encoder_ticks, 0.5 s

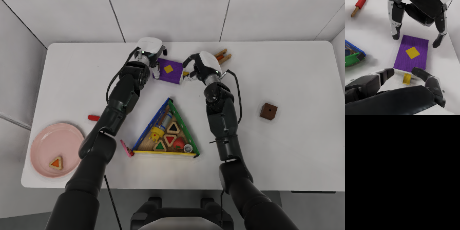R joints -34 6 -1 20 -54 25 29, 577 -34 65, 7 68 -73, 100 -6 4, 33, tips -12 125 171, -9 181 168, -14 119 104, -35 126 109, -55 129 107. L joints -51 9 -29 40 54 13 -33, 616 53 52, -5 -17 -98, 95 -30 1, 89, tips 4 95 177, 3 207 170, 10 120 106, 31 124 110, 49 127 105. Camera 150 -7 849, 32 2 -95, -2 -100 -3
1659,2115,2036,2280,1437,2338,2373,33,-12,125,171,-9,181,168,-14,119,104,-35,126,109,-55,129,107,1462,2147,1715,2500,2664,2200,1674,89,4,95,177,3,207,170,10,120,106,31,124,110,49,127,105

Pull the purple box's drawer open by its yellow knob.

1640,2157,1932,2356,1386,2293,2341,40,-12,126,171,-9,180,168,-14,119,104,-35,126,109,-55,129,106,1469,2132,1770,2501,2716,2174,1656,96,4,95,177,3,207,170,10,120,106,31,124,110,49,127,105
